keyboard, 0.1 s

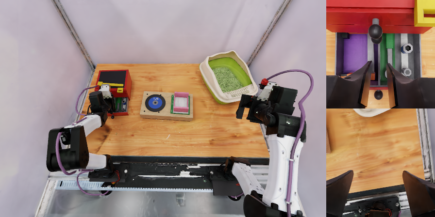R 365 598 320, 13 71 69, 98 0 -19, 86. L -322 781 488, -3 56 83, 100 0 4, 26. Camera 854, -1 86 50, 100 2 0

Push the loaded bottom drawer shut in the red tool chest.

L> r1 s7 i1 z12
